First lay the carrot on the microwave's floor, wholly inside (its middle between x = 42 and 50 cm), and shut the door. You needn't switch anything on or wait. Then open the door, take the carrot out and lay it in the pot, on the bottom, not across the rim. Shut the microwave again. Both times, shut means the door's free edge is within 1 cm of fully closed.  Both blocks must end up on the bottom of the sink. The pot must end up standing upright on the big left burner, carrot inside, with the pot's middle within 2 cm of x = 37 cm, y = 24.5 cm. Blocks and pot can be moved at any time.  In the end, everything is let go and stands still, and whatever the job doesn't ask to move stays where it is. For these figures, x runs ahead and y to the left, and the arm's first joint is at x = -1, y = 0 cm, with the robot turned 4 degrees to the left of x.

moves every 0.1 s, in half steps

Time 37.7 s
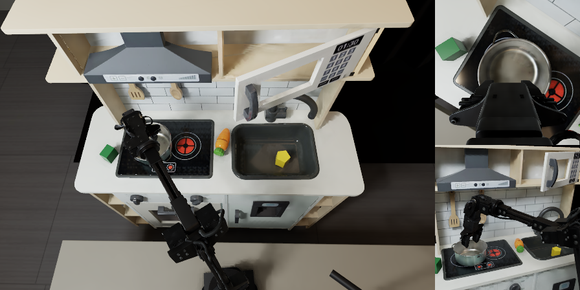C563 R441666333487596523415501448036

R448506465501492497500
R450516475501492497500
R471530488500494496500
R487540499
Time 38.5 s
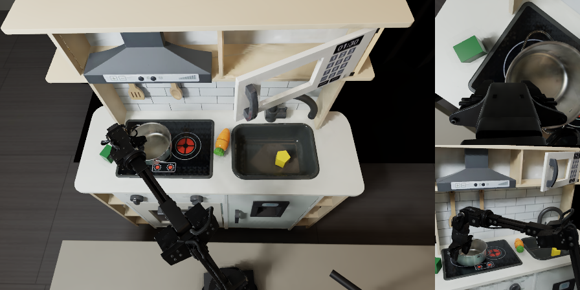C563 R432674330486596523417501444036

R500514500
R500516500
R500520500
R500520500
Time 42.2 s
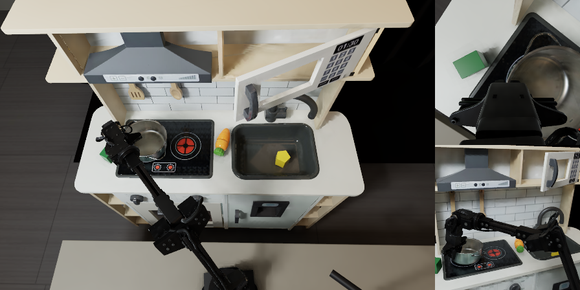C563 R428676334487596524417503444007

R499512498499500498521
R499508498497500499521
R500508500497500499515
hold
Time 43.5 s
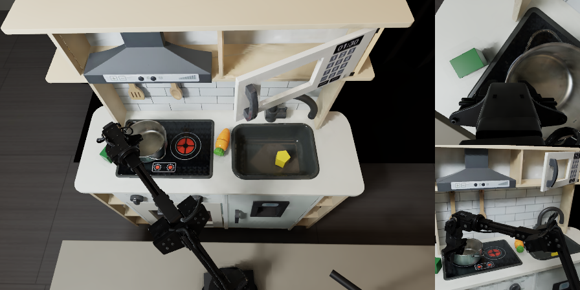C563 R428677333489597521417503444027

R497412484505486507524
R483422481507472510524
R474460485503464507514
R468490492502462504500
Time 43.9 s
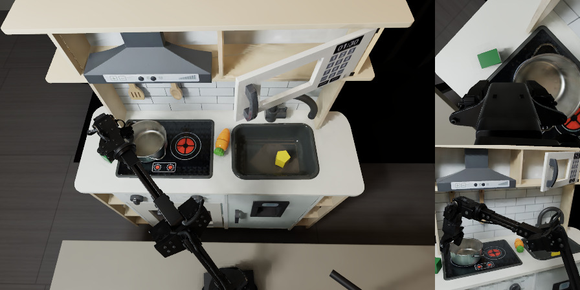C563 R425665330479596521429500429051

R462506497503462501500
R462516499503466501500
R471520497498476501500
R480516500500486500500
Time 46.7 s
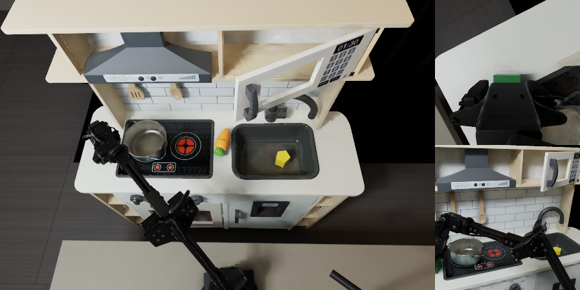C563 R413678332473595515453501412051

R493518499
R493518499
R494516501
R494516502
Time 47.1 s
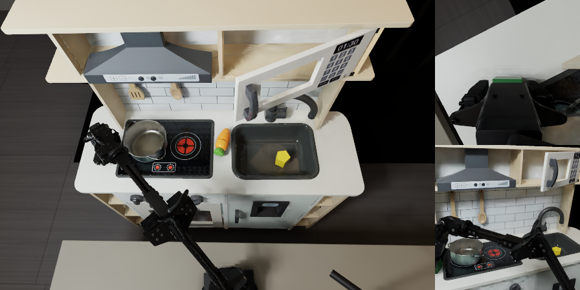C563 R412681333472595515453501412051

R496512500
R497508499499500498460
R497504497499500498460
R497502497500498500463
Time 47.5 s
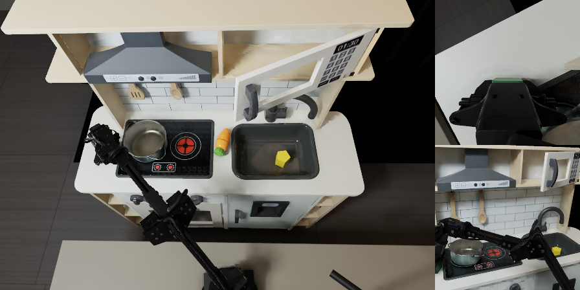C563 R412683333473595515453500412037

R499504498500498500464
R498504496499500498464
R497498499500500500464
hold
R498502496
R498504496
R498504496
hold
R501464497503502501490
R505428496
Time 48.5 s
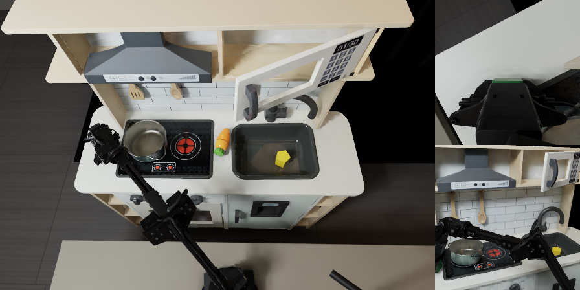C563 R412680333473595514453500412037

R520408481507510501490
R539408468507520501490
R553418467508520503490
R562426472511520506490
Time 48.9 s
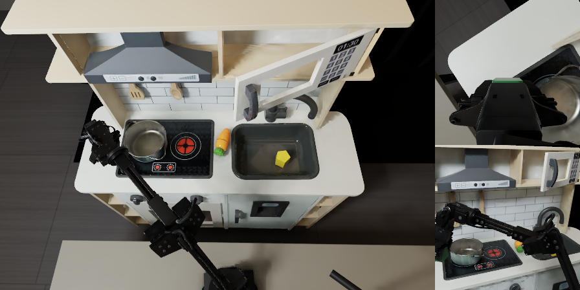C563 R419668326475595518443500418037

R570446481508524503490
R573458487506524504490
R580470494507524501490
R585478496506522499490
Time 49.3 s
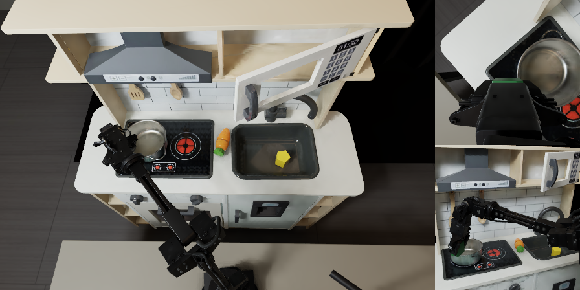C563 R432664323478595522432501427037

R584484497505522502490
R582488500505522502490
R583496502504522500490
R581498502504522498490
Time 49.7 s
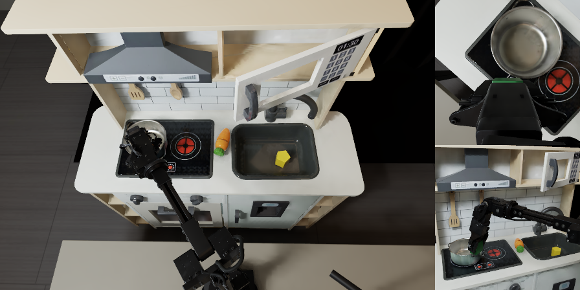C563 R446665322481595524423501436037

R581498502504520498490
R581498502504520500490
R581500501504520500490
R581500501503520501490
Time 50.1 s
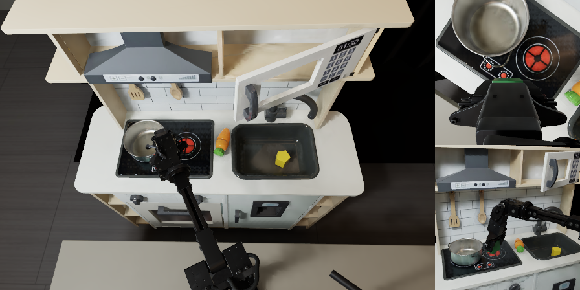C563 R461667322485596526415501447037

R578502499503520501490
R578502499503520501490
R577502498503520501490
R578500499503522501490
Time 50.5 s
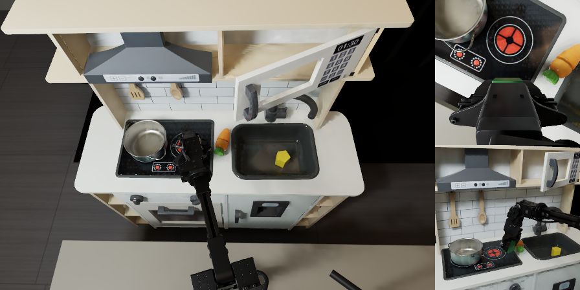C563 R476669322489596526409501458037

R578504499503522501490
R577504502503522501490
R578510504500522500490
R579514506500522500490
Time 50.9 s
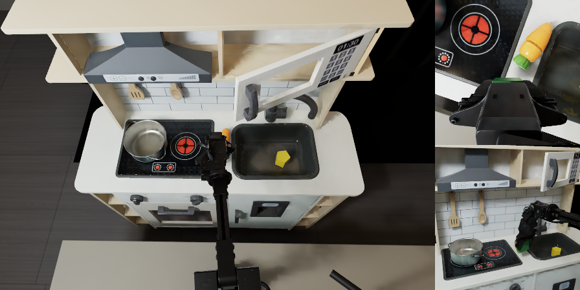C563 R490672322492596527405501470037

R576520511500522500490
R575526514500522500490
R573526519500522500490
R572530521500522500490
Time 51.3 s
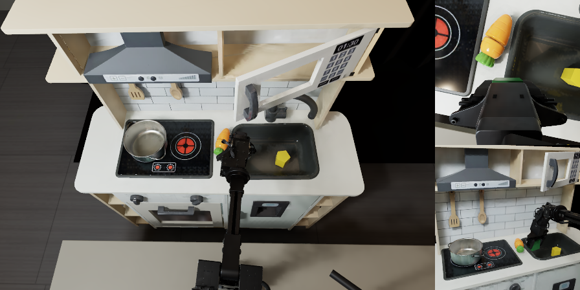C563 R503676325496596529401501483037

R571532529503522501490
R566532533504520500490
R556544530502516499490
R544552522500512500490
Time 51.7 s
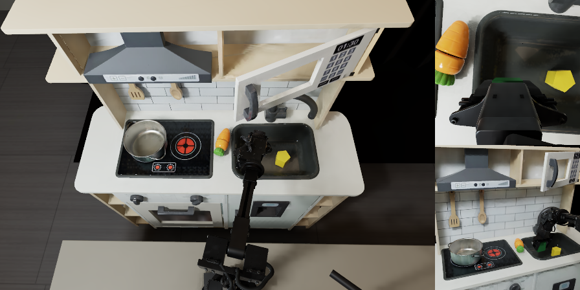C563 R514684331499595531400501495037

R527536512498508501490
R519532505
R517534504
R514536503
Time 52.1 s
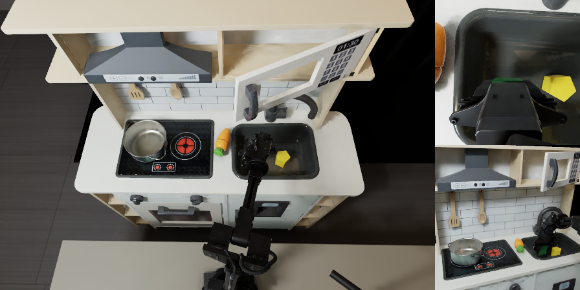C563 R517690334500595532400501496037

R513532501498504501490
R511522500
R508518499
R509514501
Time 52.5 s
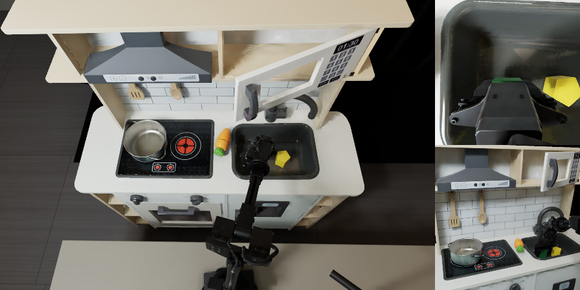C563 R518694334500595531400501497037

R509514501
R509516501
R508518499
R506514499
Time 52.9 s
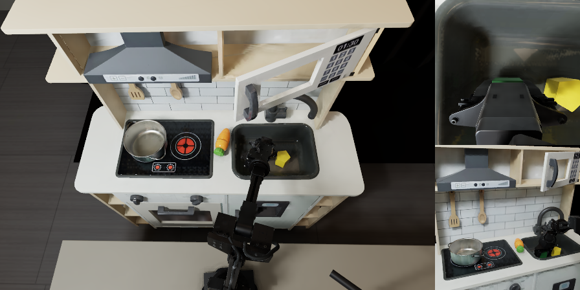C563 R519697334500595531400501497037

R504506498500502500514
R506502498500502500513
R506500498500502500511
R506500499
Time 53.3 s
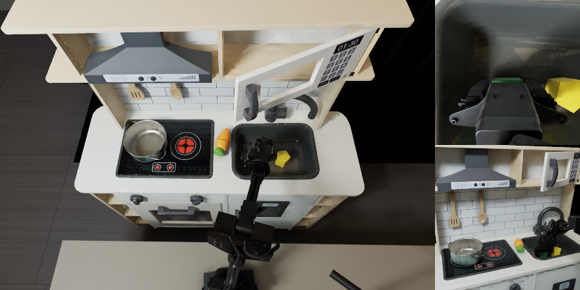C563 R519698334500595531400501498048

R506500499
R506500499
R504500498
R504500498
R504502498
hold
R504500498
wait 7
R502462495504500498500
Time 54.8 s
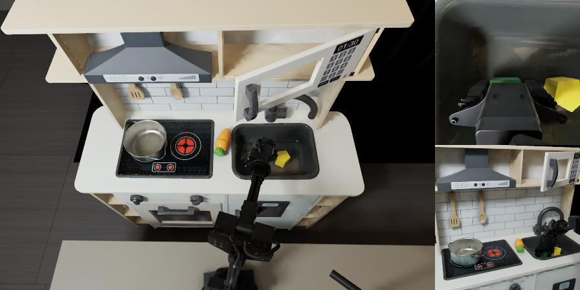C563 R520698334500595530400500498048

R503424486505500496500
R496398471507502497500
R491378465514506498500
R481376456524510496483
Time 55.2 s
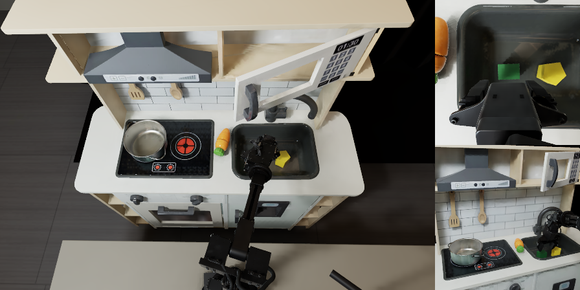C563 R518681328500594535400500502045

R473382451531512496483
R469382443530510494490
R469384443531510491500
R467384447534510492500
